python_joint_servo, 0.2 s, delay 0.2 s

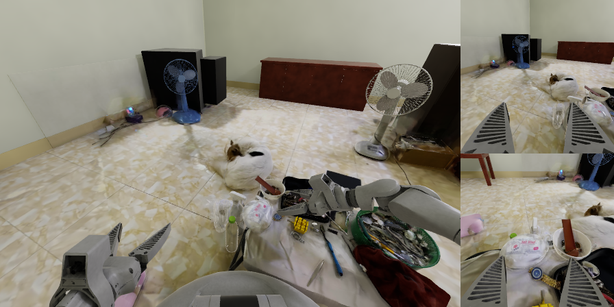R joints -40 -65 -26 -97 40 -21 36, 564 -216 122, 50 60 -63, 79 -62 3, 119. L joints 128 -3 -7 -164 -5 16 -6, 337 246 280, 94 -3 -34, -2 -100 2, 119. Base. Camera 35 25 711, 84 -1 -55, -1 -100 0
right.servo_j([-0.702, -1.134, -0.448, -1.695, 0.691, -0.359, 0.628])
right.gripper.move(0.119)
left.servo_j([2.238, -0.047, -0.129, -2.869, -0.095, 0.280, -0.110])
left.gripper.move(0.119)
base.move(0.000, 0.000, 0.000)

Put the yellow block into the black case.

right.servo_j([-0.591, -1.176, -0.581, -1.531, 0.579, -0.311, 0.830])
